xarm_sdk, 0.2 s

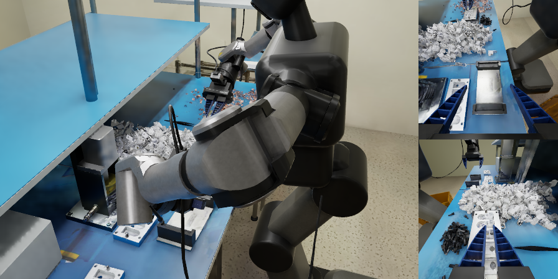R 323 -269 76, 6 92 -40, 100 -7 0, 15. L 238 240 111, -5 -74 -67, -100 7 0, 102. Camera -49 917 755, 26 -81 -54, -95 -30 0
right.set_servo_cartesian([323.4, -268.5, 76.4, -179.8, -66.5, 86.0])
right.set_gripper_position(121)
left.set_servo_cartesian([237.9, 239.7, 111.3, -179.6, -48.2, -94.5])
left.set_gripper_position(847)

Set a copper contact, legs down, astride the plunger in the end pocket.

right.set_servo_cartesian([330.5, -269.6, 77.4, -179.9, -66.5, 86.0])
right.set_gripper_position(118)
left.set_servo_cartesian([237.8, 239.5, 111.3, -179.6, -48.2, -94.5])
left.set_gripper_position(849)
